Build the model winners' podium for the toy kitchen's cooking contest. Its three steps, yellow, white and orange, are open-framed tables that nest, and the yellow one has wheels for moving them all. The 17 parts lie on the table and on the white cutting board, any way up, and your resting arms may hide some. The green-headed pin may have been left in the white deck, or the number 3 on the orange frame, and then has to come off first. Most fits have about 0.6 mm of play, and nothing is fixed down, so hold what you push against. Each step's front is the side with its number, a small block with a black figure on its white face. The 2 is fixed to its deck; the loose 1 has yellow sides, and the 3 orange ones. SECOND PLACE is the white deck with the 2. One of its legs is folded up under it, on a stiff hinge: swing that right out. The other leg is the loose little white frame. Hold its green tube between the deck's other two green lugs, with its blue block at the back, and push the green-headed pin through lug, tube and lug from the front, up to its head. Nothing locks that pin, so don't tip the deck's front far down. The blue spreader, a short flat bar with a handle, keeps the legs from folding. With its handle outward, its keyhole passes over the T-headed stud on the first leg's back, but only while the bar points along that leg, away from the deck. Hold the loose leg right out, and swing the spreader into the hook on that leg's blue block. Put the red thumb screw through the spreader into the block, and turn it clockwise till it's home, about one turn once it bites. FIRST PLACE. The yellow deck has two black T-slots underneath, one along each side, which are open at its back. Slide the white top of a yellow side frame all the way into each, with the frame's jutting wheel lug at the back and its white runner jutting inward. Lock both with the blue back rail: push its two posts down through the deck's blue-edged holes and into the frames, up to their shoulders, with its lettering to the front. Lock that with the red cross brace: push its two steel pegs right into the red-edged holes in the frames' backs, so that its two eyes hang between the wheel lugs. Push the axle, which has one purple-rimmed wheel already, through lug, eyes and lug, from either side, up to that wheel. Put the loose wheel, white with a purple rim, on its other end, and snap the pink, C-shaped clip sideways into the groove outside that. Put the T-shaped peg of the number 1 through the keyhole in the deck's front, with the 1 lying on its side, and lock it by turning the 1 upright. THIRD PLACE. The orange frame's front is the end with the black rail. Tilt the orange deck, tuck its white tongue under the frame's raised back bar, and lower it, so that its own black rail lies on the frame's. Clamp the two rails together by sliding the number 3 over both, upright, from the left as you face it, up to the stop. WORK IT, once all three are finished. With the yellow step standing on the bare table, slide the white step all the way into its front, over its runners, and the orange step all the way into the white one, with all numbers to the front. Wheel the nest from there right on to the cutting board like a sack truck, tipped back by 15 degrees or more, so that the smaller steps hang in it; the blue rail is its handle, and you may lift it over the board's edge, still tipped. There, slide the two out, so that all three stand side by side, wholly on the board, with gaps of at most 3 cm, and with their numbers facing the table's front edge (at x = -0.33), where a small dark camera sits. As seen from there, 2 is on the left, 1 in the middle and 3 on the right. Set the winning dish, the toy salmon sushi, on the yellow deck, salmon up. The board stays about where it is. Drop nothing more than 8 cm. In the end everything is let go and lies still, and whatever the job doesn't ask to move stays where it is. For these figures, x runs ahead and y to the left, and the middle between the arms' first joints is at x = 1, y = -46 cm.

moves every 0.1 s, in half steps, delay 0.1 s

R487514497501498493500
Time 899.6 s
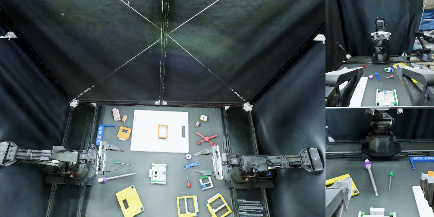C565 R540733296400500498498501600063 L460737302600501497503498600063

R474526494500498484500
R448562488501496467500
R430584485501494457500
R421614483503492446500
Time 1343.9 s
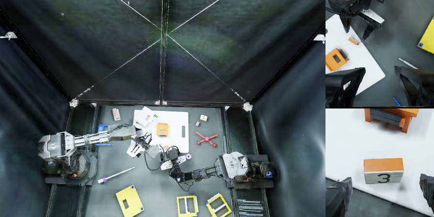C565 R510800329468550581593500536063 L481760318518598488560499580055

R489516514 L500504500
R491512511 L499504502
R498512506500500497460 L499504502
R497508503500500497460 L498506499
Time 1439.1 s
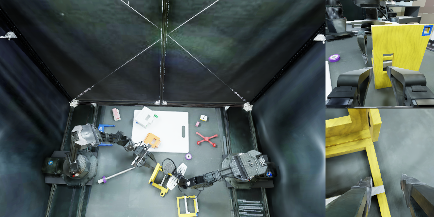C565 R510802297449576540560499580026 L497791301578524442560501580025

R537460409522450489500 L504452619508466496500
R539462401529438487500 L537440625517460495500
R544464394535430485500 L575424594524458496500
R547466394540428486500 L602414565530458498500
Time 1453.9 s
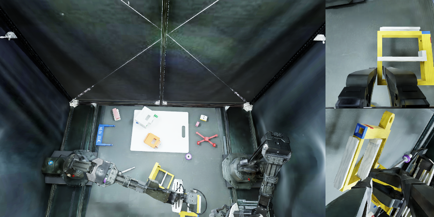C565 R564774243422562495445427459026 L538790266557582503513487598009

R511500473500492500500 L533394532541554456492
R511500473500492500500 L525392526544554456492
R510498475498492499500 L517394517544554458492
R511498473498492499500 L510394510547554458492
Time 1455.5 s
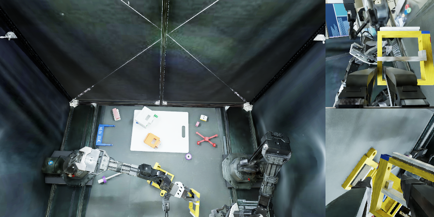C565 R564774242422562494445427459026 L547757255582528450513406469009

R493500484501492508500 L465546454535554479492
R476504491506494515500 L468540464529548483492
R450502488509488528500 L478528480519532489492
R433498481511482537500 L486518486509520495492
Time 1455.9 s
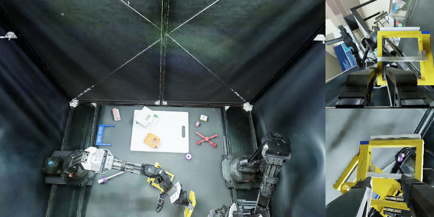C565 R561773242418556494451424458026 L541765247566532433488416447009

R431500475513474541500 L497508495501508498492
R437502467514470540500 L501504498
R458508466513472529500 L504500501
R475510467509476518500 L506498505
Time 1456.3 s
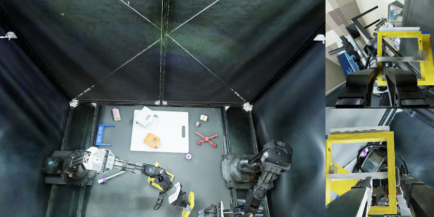C565 R547772241408536488475418449026 L539767246562534429482418445009

R493510474507484508500 L506500502
R504510480504490501500 L506500502
R508508483503494500500 L503498503
R508502483500494500500 L500498503
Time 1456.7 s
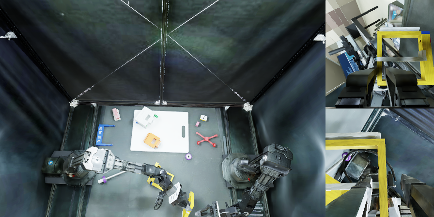C565 R544772240407531483482418446026 L539767246562534429482418445009

R508500483
R508502483
R510504485
R509504486
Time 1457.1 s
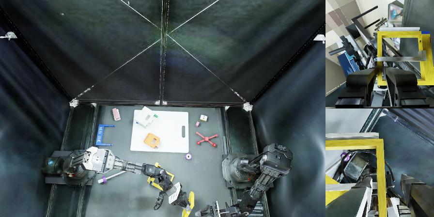C565 R544772239407531482483418446026 L539766246562534429482418445009

R509506486
R509506486
R510506485
R508506483
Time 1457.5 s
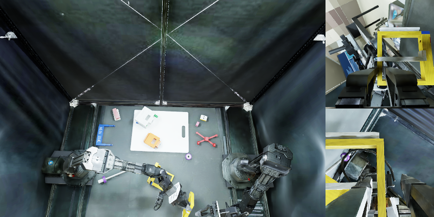C565 R544772239407531482483418446026 L539767246562533429483417446009

R507506485
R507504485
R508506483
R507506485
R509506486
R509506486
R509506486
R509506486
R501508480
R493510474499496502500
R477518474
R466520472
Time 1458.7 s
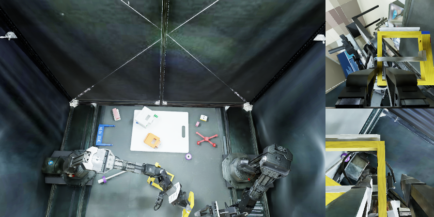C565 R544772239406531482483418446026 L539767246563533429484417446009

R460520473 L500496500
R461518471
R470516470498494499500
R476512470498494499500
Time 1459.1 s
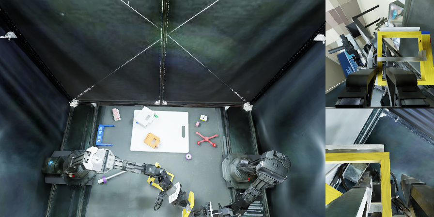C565 R536775238406530483484417446026 L539767246563533429484417446009

R486510473501494498500
R493508477
R499504476498494499475
R502504478498496499475
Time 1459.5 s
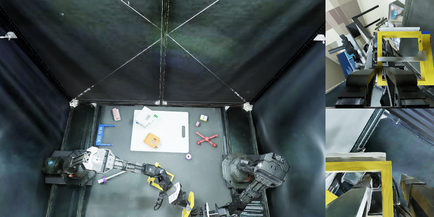C565 R533777238406530482483418446019 L539767246563533429484417446009

R505504478498496499488
R504502480498496499493
R505504478500496500493
R505504478498496499493
R505504478
R505502478
R504502480
R505502478
R508504483
R509504489501496498493
R509504486
R510506488
R509506486
R509506486
R509504486
R509506486
R509506486
R509506486
R509506489
R509504486
R509506486
R509506489
R507506488
R507504488
R507506488
R509506489
R507506488
R507504488
R507504488
R509506489
R509506486
R507504488
R507504488
R507504488
R507504488
R507506488
R507504488
R507504488
R507506488
R507504488
R507504488
R507504488
R507506488
R507506488
R507504488
R507506488
R508504491 L500492500500500500517
R506502492499498502493 L500484500500498500517
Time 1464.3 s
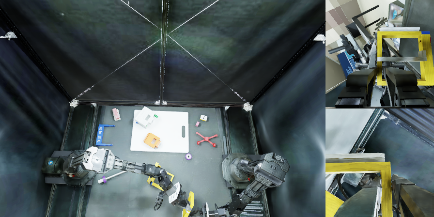C565 R532776237406530482484418446009 L539767246563533429483417446009

R506502492 L500484500500498500514
R506500492 L500492500
R506502489 L496502499
R506502489 L493504502
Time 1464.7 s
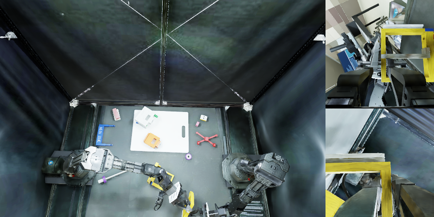C565 R532776238406530482484417446009 L539764247563533430484417446025

R506502489 L486500511
R506502489 L478496521
R506504489 L463488527499502502500
R505504491 L450484529500504503500
R506504492 L428472509500508503500
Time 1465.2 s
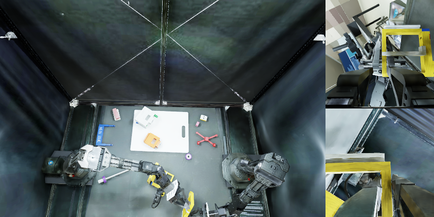C565 R532776238406529482484417446009 L536762249563532430483417447025

R505502491 L410468484500512503500
R506504492 L387460458502518504500
R506504489 L373456444501522506500
R503500490498500499493 L377470467494514513500
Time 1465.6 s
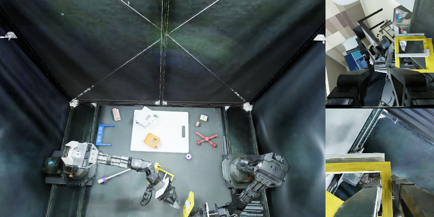C565 R532776238406529482484417446009 L521751249559531426479417448025

R497496487496502499493 L389488503490504522500
R486500499485510496493 L411516559479486539500
R475504508478520492493 L427532600471474549500
R457504527465536489493 L434550626462464557500
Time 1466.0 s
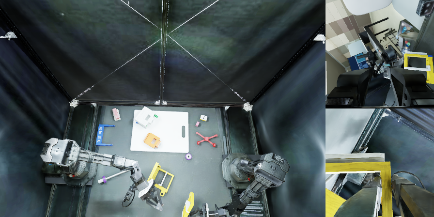C565 R532777238406531484481415451009 L502745250555531423490410457025

R444500544454550486493 L431554630457460560500
R439498553446558487493 L424558619452458559500
R439498553442560489493 L418558608449458559500
R444500550439560489493 L419560594446458557500
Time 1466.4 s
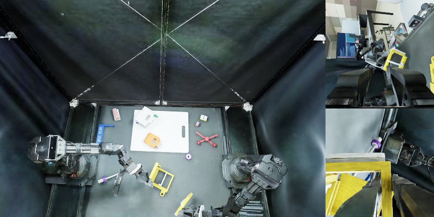C565 R525777245407535501465409478009 L492748271563530428522405480025

R448500548438560491493 L422560584443458554500
R452500546438558494493 L450570575440458552500
R453500545437558495493 L475578572436458551500
R456500539437558498493 L512578574434458547500
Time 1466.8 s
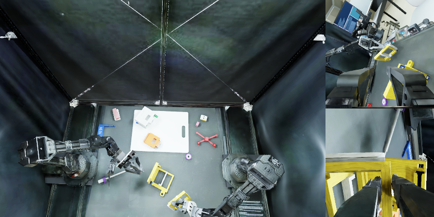C565 R515778255414546522461413531009 L480755289574526438550418526025

R457498534436560500493 L535574577434456544500
R458498530436558502493 L541580580433456541500
R457496527436558502493 L540584584434454540500
R457494524435558504493 L532590588434454537500
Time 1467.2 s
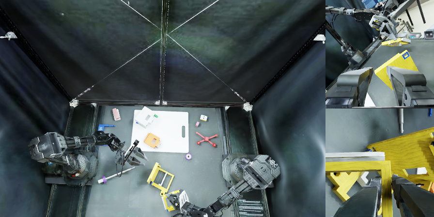C565 R509779263425557532480433571009 L486764303584521450553448567025

R455490520435556507493 L528596587435452535500
R453486516434556508493 L522596556444464532500
R452484515436556510493 L518598519450476527500
R454480512440552511493 L514586467466496519500
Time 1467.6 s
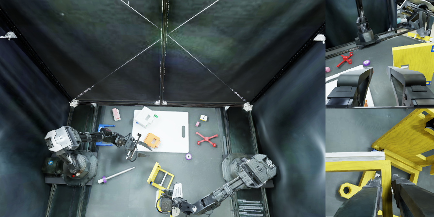C565 R503778267434567534507460592009 L490775316591521465539482590025

R454478509444548512493 L508578429479512514500
R461478504456536510493 L504562416488518511500
R467480499468524508493 L498548426494518508500
R478482495482510506493 L494536454498512506500
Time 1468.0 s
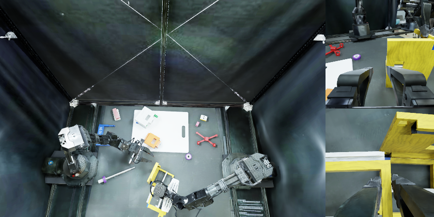C565 R497777271441575530539494592009 L494784309590521461540498592025

R483484492491504505493 L493530474498508506500
R489482491496500505493 L489528486499504507500
R493482492499498504493 L482530488498504509500
R495484493 L482532488498504509500
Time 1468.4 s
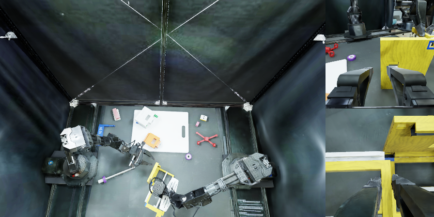C565 R496776271442576529542498591009 L494785306589521459542499591025

R494484495 L483530486498504509500
R491482495498498506493 L483528486498504509500
R492484494499498504493 L483530486498504509500
R493484492499496504493 L484530487498504509500
R493482492499496504493 L484528487497504507500
R493484492499496504493 L484530487497502507500
R492484494499496504493 L484528487497502507500
R493484492498498506493 L483532486498504509500
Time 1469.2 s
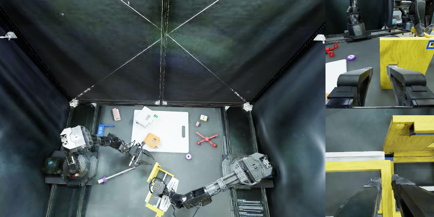C565 R496776271442576529543498590009 L494785306589521459542499591025

R492482494498498506493 L483530486498504509500
R492482494499496504493 L483530486498504509500
R492484494 L483530486498504509500
R492484494 L483530486498504509500
R492484494 L484530487498504509500
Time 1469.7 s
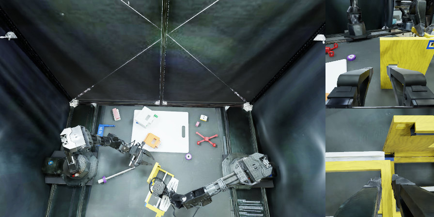C565 R496776271442576529542498591009 L494785306589521459542499591025

R486468499497498510493 L476546475497506513500
R476450504496498515493 L470562468496506517500
R483470512498500509493 L481558469497506516500
R491498518500500500493 L499542473498506512500
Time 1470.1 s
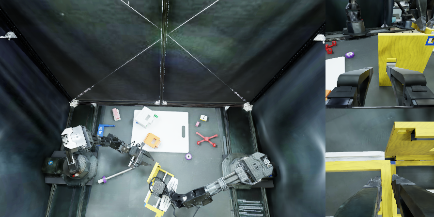C565 R495775271441575528542499591009 L493787305588523459542500591025

R492504519 L504534480498504509500
R492506517 L504530483498504506500
R493504512 L498530483498504506500
R495504509 L494528482499504507500
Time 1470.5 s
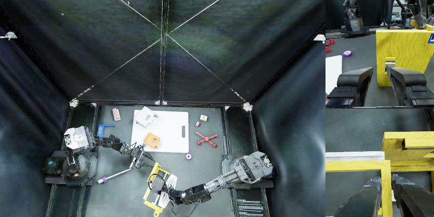C565 R494774275440575528542500591009 L494789304588524458543501590025

R497504503 L491528485499504507500
R499504502 L490526484499504507500
L490526484498504506500
L490526487498504506500
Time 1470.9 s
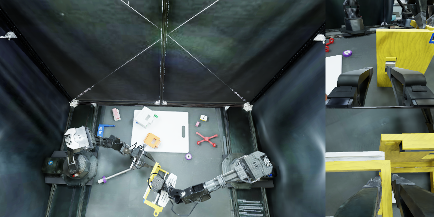C565 R494775275441575528542500591009 L495790303588525459543501590025

R498500499 L489520488499504504500
R498496499 L489516491
R498496499 L489516491
R497496497 L489516491
R497496497 L491518492
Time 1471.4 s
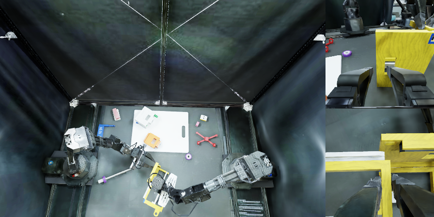C565 R494775275441575528542500591009 L495789303587524458543501590025

R497496497 L491516492
R496496499 L491516492
R497496497 L491518492
R497496497 L492516494
R497494497 L492516494
R497496497 L491516492
R496496499 L491516495
R497494497 L491516492
R497496497 L492516494
R497498497 L491518492
R495494496 L491516492
R497496497 L491516492
R495494496 L491516492
R497498497 L491516492
R497496497 L492516494
R497496497 L486528489499502507500
R497498497 L480538484497502510500
R497494497 L487536484498502509500
R498496499 L499530486501502506500
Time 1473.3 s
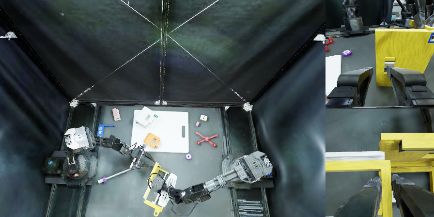C565 R494775276441576528542499591009 L494790303587525458543501590025

R496494499 L504526483
R496494499 L508524481
R495496496 L511526480499504504500
R497498497 L511528480501504506500
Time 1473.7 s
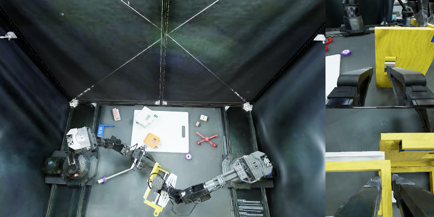C565 R494775276441576528542499591009 L496791302588525459542501591025

R496496499 L508528481501504506500
R495494496 L508526481501504506500
R495494496 L504526483499504504500
R497496497 L501522486
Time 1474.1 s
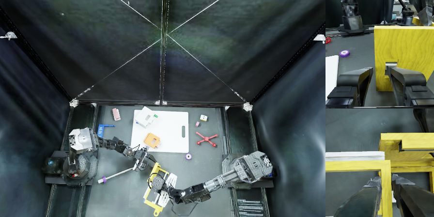C565 R494775276441576528542499591009 L499792301587525458543501590025

R496496499 L497524487499502504475
R496496499 L496522486499504504475
R496494499 L493522487499504504484
R495494496 L493522487501504506483
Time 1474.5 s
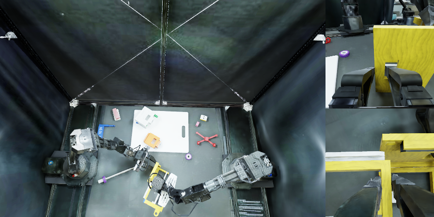C565 R494775276441576528542499591009 L500792301588525459542501591018

R497498497 L493520487501504506483
R497498497 L493522487501504506490
R497494497 L493522487499504504490
R497498497 L493520489
R496496499 L491522485501504506490
R497496497 L491522485501504506490
R495496496 L492522488499504504490
R497498497 L492522488501504506490
R497496497 L491520485499504504490
R497498497 L492516491
R497494497 L492510494500502503490
R496494499 L494510495
R496494499 L494510495
R497496497 L493510492
R497496497 L493510492
R497496497 L492510494
R495494496 L492510494
R497496497 L493510492
R496496499 L493508492
R497498497 L492512491
R497496497 L492510491
R496498499 L492510494
R498496499 L493510492
R497496497 L493510492
R496490502497500503493 L493510492
R492484507496500505493 L492510491
R491486514495500506493 L492510494
R492488519497500507493 L492510494
R495488516 L493510492
R496488515499502504493 L493510492
